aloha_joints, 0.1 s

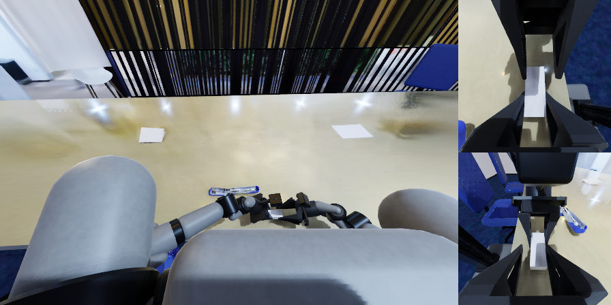R joints 22 59 -11 -102 18 -31 -66, 316 -143 60, 0 94 -35, 100 0 1, 40. L joints -2 32 -56 -109 -15 27 -38, 325 -107 30, 0 -70 -71, -100 1 0, 31. Torso joints 695. Base. Camera 65 60 672, 69 0 -72, 0 -100 0
[-0.042, 0.555, -0.980, -1.910, -0.268, 0.473, -0.661, 0.34, 0.389, 1.037, -0.188, -1.785, 0.314, -0.539, -1.159, 0.44, 0.695, 0.000, 0.000, 0.000]

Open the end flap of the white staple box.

[-0.060, 0.578, -0.987, -1.976, -0.251, 0.523, -0.661, 0.24, 0.401, 1.095, -0.185, -1.846, 0.366, -0.528, -1.145, 0.44, 0.695, 0.000, 0.000, 0.000]
